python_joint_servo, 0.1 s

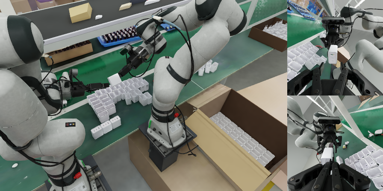R joints 50 -37 -80 -161 27 110 -90, 263 -148 234, -19 94 -29, 75 -6 -66, 3. L joints -22 -9 5 -164 -90 105 109, 245 -74 233, -19 -96 -21, -73 -1 68, 56. Camera -465 197 901, 57 -41 -71, -58 -81 0
right.servo_j([0.870, -0.642, -1.394, -2.807, 0.465, 1.916, -1.571])
right.gripper.move(0.003)
left.servo_j([-0.389, -0.165, 0.084, -2.864, -1.562, 1.827, 1.903])
left.gripper.move(0.056)

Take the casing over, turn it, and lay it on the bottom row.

right.servo_j([0.905, -0.639, -1.428, -2.784, 0.470, 1.872, -1.586])
right.gripper.move(0.000)
left.servo_j([-0.387, -0.149, 0.097, -2.859, -1.599, 1.777, 1.948])
